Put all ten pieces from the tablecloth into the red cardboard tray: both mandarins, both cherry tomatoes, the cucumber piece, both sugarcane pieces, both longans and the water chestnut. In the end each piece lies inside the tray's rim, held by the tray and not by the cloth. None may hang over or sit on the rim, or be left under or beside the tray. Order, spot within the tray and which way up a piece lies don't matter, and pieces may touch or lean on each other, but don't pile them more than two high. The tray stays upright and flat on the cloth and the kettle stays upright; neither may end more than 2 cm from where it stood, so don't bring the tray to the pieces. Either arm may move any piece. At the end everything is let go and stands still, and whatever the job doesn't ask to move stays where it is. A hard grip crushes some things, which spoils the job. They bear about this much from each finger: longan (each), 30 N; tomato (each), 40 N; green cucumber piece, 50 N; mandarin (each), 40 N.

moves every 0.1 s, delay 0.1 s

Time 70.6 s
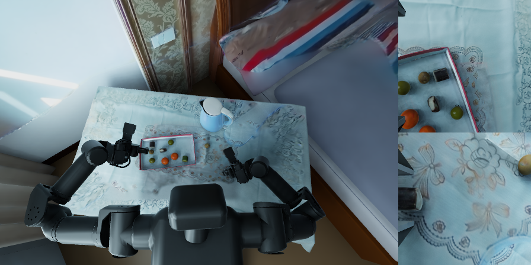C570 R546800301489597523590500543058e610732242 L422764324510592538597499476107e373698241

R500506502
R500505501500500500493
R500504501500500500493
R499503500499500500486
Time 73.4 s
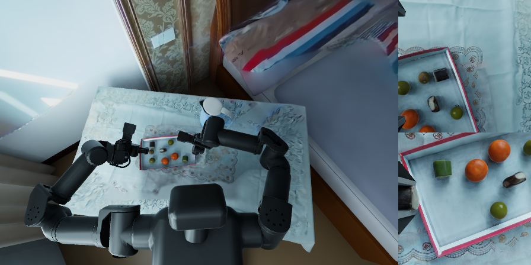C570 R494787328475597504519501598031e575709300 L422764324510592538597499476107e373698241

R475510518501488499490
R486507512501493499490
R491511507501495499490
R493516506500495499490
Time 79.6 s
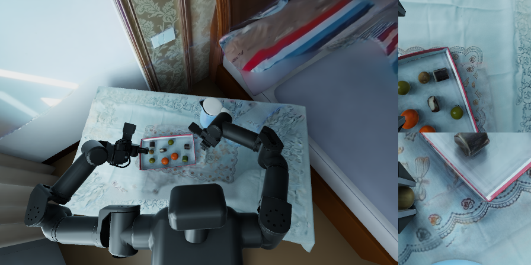C570 R510799337491599507558500581030e574709301 L422764324510592538597499476107e373698241

R452461505510491514490
R459477503509491513490
R463489502507492512490
R465502500506493510490
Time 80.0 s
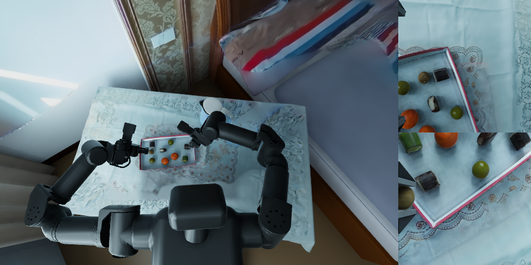C570 R491787338471594516548500587030e573708302 L422764324510592538597499476107e373698241

R466510499505493510490
R467516497504493509490
R473517498503495507490
R482514498502497505490
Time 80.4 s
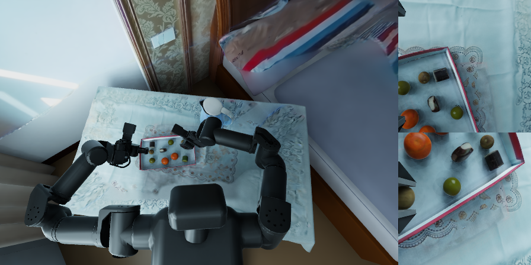C570 R477790339457588519540499592030e571711301 L422764324510592538597499476107e373698241

R488513499501498503490
R490514499
R490513499
R492510499
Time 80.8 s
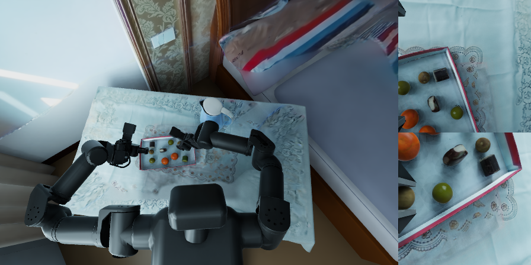C570 R472796338453586519538500593030e568714300 L422764324510592538597499476107e373698241

R494508500500499501490e495509496
R495507500e496508496
R495506499
R494505500
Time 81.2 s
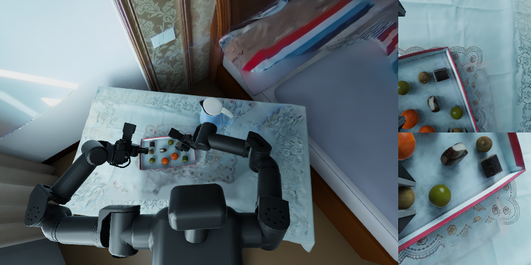C570 R470799338452586519537500593030e565717298 L422764324510592538597499476107e373698241

R495504500
R498504499500500501514
R499504500501500501513
R500503499500500500510
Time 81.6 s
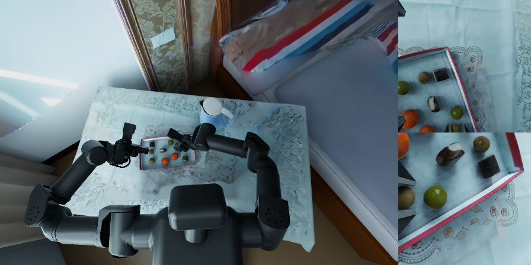C570 R468800338451585519537500593035e564717298 L422764324510592538597499476107e373698241

hold
hold
hold
hold
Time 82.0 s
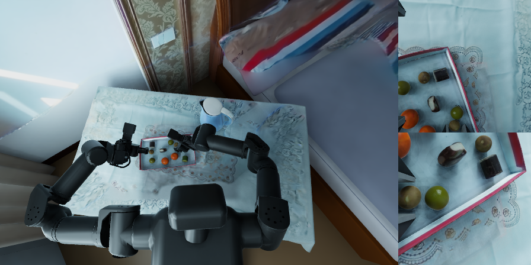C570 R469801338452585519537500593041e565718298 L422764324510592538597499476107e373698241

hold
R515483491
R531467481
R538457481501500500540
R536456479501499501540
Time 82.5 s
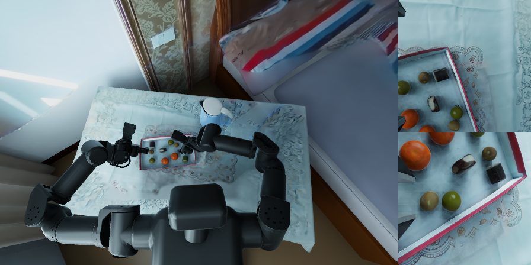C570 R477793333452586518537501593046e574715297 L422764324510592538597499476107e373698241

R536456479501499501540
R538457479501500500536e543489483
R525470487502500500524e528495486
R512483493501500501513
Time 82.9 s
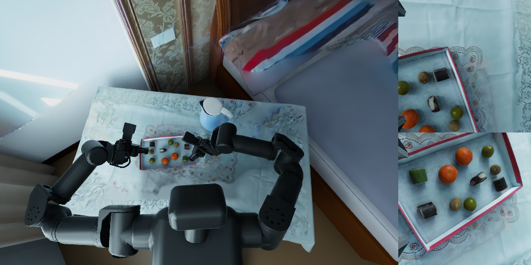C570 R492777325452586519537500593099e591710294 L422764324510592538597499476107e373698241

R504494496
R502498500
hold
hold
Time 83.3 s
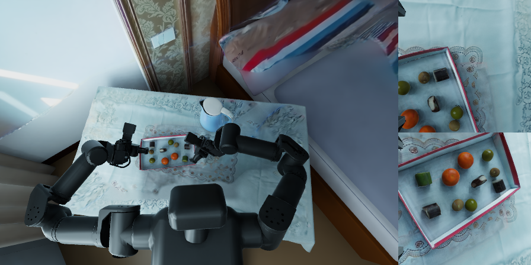C570 R494774323451585519536500593107e594709292 L422764324510592538597499476107e373698241

hold
hold
hold
hold
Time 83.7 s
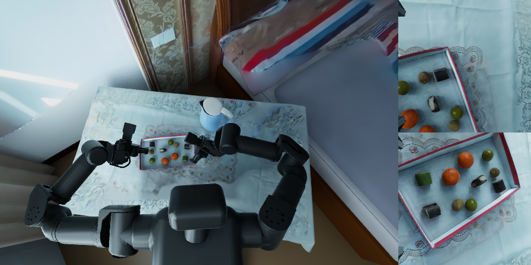C570 R494774323451585519536500593107e594709292 L422764324510592538597499476107e373698241

hold
hold
hold
hold
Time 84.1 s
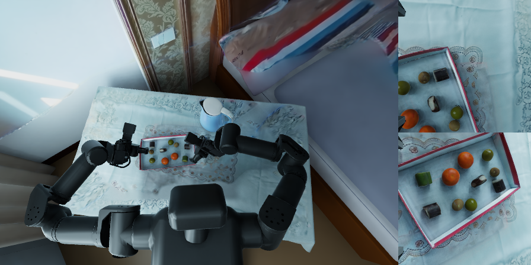C570 R494774324452585519536500593107e594709292 L422764324510592538597499476107e373698241

hold
hold
hold
hold
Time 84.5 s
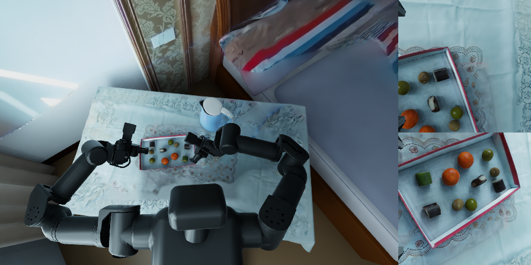C570 R494774324452585519536500593107e594709292 L422764324510592538597499476107e373698241

done
